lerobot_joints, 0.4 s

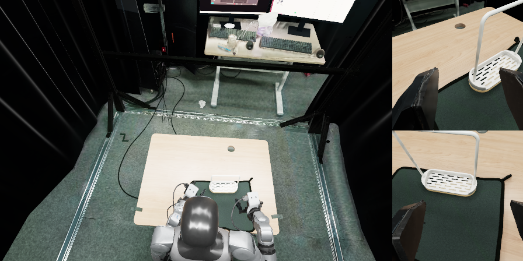R joints 13 -31 -27 -50 45 66 11, 231 -203 212, 76 25 -60, 27 -96 -6, 80. L joints 2 10 -18 -29 2 33 -9, 286 22 176, 82 -48 -32, -51 -86 -1, 57. Camera -122 15 1295, 56 4 -83, 7 -100 1
{"right_j1.pos": 13.2, "right_j2.pos": -30.8, "right_j3.pos": -26.9, "right_j4.pos": -49.7, "right_j5.pos": 44.7, "right_j6.pos": 66.4, "right_j7.pos": 11.4, "right_grip.pos": 100, "left_j1.pos": 1.8, "left_j2.pos": 10.1, "left_j3.pos": -18.5, "left_j4.pos": -28.7, "left_j5.pos": 2.4, "left_j6.pos": 33.5, "left_j7.pos": -9.4, "left_grip.pos": 71}

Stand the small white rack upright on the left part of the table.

{"right_j1.pos": 13.3, "right_j2.pos": -30.8, "right_j3.pos": -26.9, "right_j4.pos": -49.7, "right_j5.pos": 44.7, "right_j6.pos": 66.4, "right_j7.pos": 11.4, "right_grip.pos": 100, "left_j1.pos": -4.8, "left_j2.pos": 8.5, "left_j3.pos": -19.7, "left_j4.pos": -22.0, "left_j5.pos": 2.3, "left_j6.pos": 33.2, "left_j7.pos": -10.8, "left_grip.pos": 70}
